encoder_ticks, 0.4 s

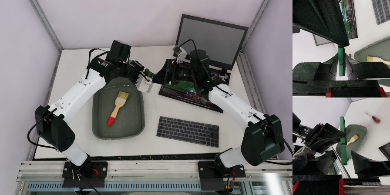R joints 24 82 64 -1 -39 36, 318 -23 274, 40 88 -26, 52 -45 -72, 71. L joints -32 94 91 -43 30 93, 355 22 270, 25 -75 -61, -57 40 -72, 23. Camera -181 -3 958, 51 3 -86, 0 -100 -3
2326,2986,2771,2037,1603,2460,71,1685,3119,3081,1563,2390,3102,23

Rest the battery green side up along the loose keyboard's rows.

2226,2755,2646,1880,1628,2427,72,1680,3118,3078,1559,2387,3089,0
